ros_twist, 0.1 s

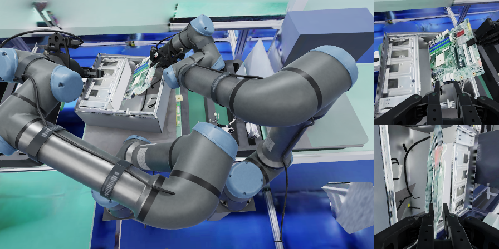R 507 80 261, 13 66 -74, 15 72 68, 14. L 366 260 387, 57 -33 -75, -32 -93 16, 21. Camera -178 -24 986, 47 -3 -88, -6 -100 0

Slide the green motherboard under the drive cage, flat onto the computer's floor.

right_twist: {linear: {x: 0.008, y: 0.027, z: -0.102}, angular: {x: 0.04, y: -0.04, z: -0.01}}
right_gripper: {position: 0.000}
left_twist: {linear: {x: 0.000, y: 0.000, z: 0.000}, angular: {x: 0.00, y: 0.00, z: 0.00}}
left_gripper: {position: 0.021}
